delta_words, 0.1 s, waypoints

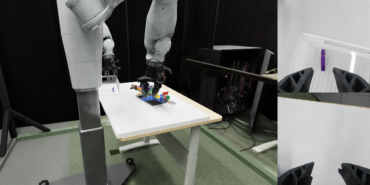R 51 290 824, -10 99 12, -88 -3 -47, 40. L -192 335 1259, 13 95 -27, -90 0 -43, 27. Camera 422, 0 32 95, 100 0 0

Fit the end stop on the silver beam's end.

R near 1 tipaway 0 open 1 L down 2 near 1 cw 1 close 1
